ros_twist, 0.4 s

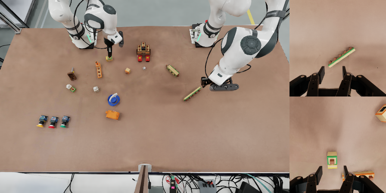R 164 -270 82, 7 -26 -96, 99 16 2, 54. L 502 388 203, 0 -1 -100, 2 -100 1, 46. Camera 826 28 928, -33 -2 -94, 0 100 -2

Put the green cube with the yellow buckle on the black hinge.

right_twist: {linear: {x: 0.000, y: 0.000, z: 0.000}, angular: {x: 0.00, y: 0.00, z: -0.01}}
right_gripper: {position: 0.053}
left_twist: {linear: {x: 0.000, y: 0.000, z: 0.000}, angular: {x: 0.00, y: 0.00, z: 0.00}}
left_gripper: {position: 0.045}
